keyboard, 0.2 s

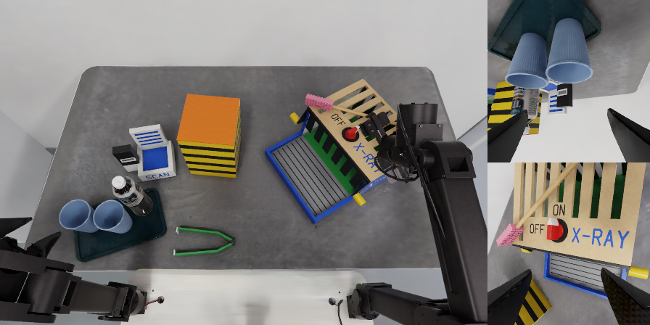R 305 615 337, -2 83 55, 52 48 -71, 75. L -484 698 162, 31 67 68, -91 1 41, 88. Camera 893, 0 90 43, 100 0 0

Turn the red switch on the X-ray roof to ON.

R> r6 s13 i2 z8
